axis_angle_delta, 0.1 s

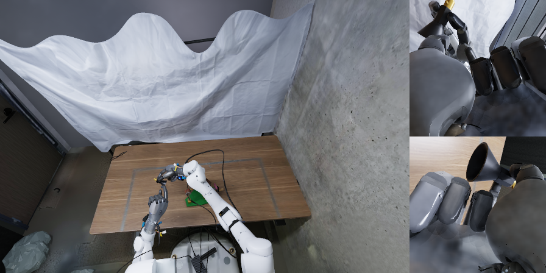R 480 240 301, -57 70 -42, -69 -13 72, 17, tips -66 -152 218, -66 -178 219, -31 -144 124, -10 -148 121, 4 -149 111. L 418 214 314, 98 19 2, 6 -40 92, 29, tips -51 141 226, -49 180 226, -23 143 133, -4 147 129, 11 154 118. Camera -90 -40 1311, 67 -1 -75, -6 -100 -3

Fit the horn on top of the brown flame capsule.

right rotation: -0.26 -0.84 -0.48 0.1; gripper: 0.0; index: 0.0 0.0 0.0; middle: 0.0 0.0 0.0; ring: 0.0 0.0 0.0; little: 0.0 0.0 0.0
left position: 0.6 0.2 -0.8; rotation: 0.67 -0.63 0.40 2.3; gripper: 3.1; thumb: 0.0 0.0 0.0; index: 0.0 0.0 0.0; middle: 0.0 0.0 0.0; little: 0.0 0.0 0.0
